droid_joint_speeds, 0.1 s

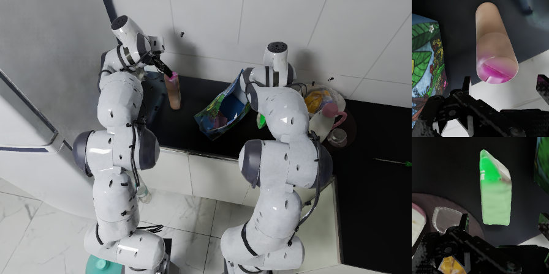R joints -5 13 -3 -103 -8 125 40, 650 -323 188, 13 -13 -98, 72 70 0, 88. L joints -12 22 17 -82 -28 118 56, 746 167 273, 29 -29 -91, 71 71 0, 82. Camera -121 -50 1087, 53 2 -85, 2 -100 -1

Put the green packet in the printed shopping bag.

[-0.01, 0.06, 0.00, -0.06, 0.01, 0.11, -0.06, 0.14, 0.00, 0.00, 0.00, 0.00, 0.00, 0.00, 0.00, 0.06]
